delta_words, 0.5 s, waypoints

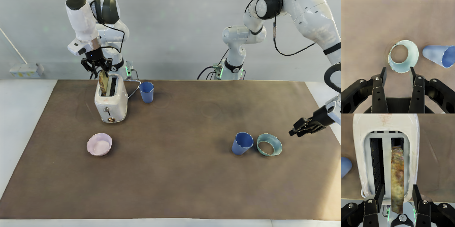R -331 666 701, -1 100 -1, -100 -1 -6, 48. L 558 739 418, -39 92 -6, -92 -40 -6, 48. Camera 891, 1 82 58, 100 -1 0

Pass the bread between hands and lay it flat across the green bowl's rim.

R right 3 down 8 near 3 tipaway 1 close 1 L right 6 up 15 away 7 tipaway 2 tipright 1 open 1
